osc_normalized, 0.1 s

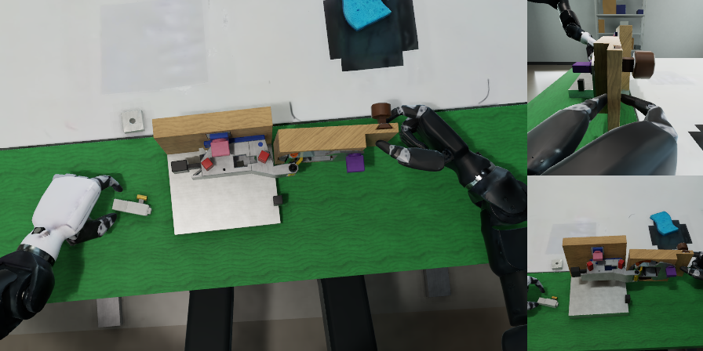R 507 -168 86, -2 100 0, 100 2 0, 13, tips 6 99 171, 8 132 184, -6 94 121, -25 98 124, -43 98 120. L 427 253 26, -6 -50 -86, 97 -22 7, 35, tips 5 114 164, 5 172 168, 14 113 108, 34 116 106, 51 119 104. Camera 306 23 1218, 13 -1 -99, -5 -100 0

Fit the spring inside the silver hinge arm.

[0.000, 0.000, 0.000, 0.000, 0.000, 0.000, 1.00, 0.000, 0.000, 0.000, 0.000, 0.000, 0.000, 0.000, 0.000, 0.000, 0.000, 0.000, 0.000, 0.000, 0.000, 0.000, 0.002, -0.005, -0.010, -0.002, -0.008, 0.003, 0.09, 0.000, 0.000, 0.000, 0.000, 0.000, 0.000, 0.000, 0.000, 0.000, 0.000, 0.000, 0.000, 0.000, 0.000, 0.000]
